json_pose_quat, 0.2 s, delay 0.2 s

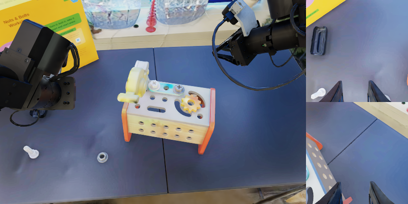R 409 -161 254, 55 49 -68, 66 -75 -1, 32. L 328 249 233, 58 7 -81, -6 -99 -12, 29. Camera 15 71 631, 55 -8 -83, -12 -99 1
{"right": {"position": [0.409, -0.161, 0.254], "rotation": [0.143, -0.858, -0.323, -0.373], "gripper": 0.032}, "left": {"position": [0.328, 0.249, 0.233], "rotation": [0.051, -0.950, 0.047, -0.303], "gripper": 0.029}}

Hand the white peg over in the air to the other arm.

{"right": {"rotation": [0.144, -0.858, -0.322, -0.374]}, "left": {"position": [0.327, 0.291, 0.185], "rotation": [0.064, -0.971, 0.048, -0.224]}}
